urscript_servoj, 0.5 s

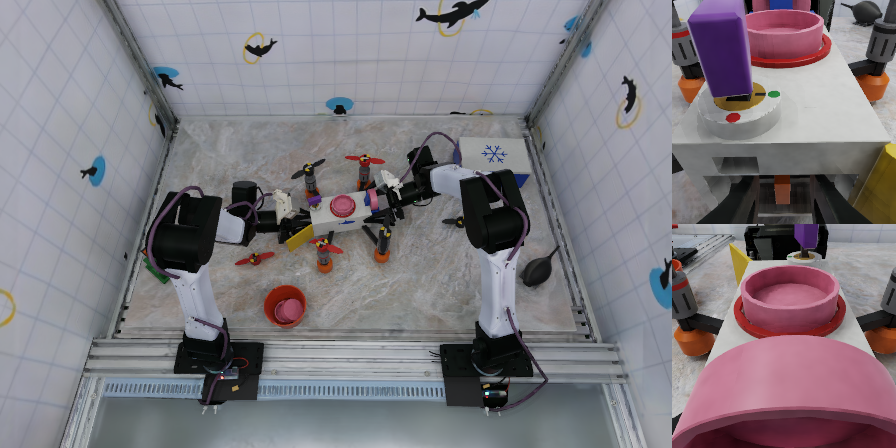R joints 15 127 81 -29 -74 -73, 367 -37 81, -18 94 -28, 98 19 -2, 74. L joints -9 113 41 31 67 38, 338 102 64, 17 -95 -25, -98 -18 1, 27. Camera -172 14 950, 49 2 -87, 1 -100 -2
servoj([0.2680, 2.2197, 1.4211, -0.5129, -1.2940, -1.2801]) # right
rq_move(50) # right
servoj([-0.1494, 1.9646, 0.7131, 0.5459, 1.1705, 0.6572]) # left
rq_move(182) # left

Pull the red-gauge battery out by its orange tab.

servoj([0.2689, 2.2197, 1.4211, -0.5131, -1.2934, -1.2883]) # right
rq_move(163) # right
servoj([-0.1440, 1.9579, 0.7128, 0.5266, 1.1740, 0.6641]) # left
rq_move(255) # left
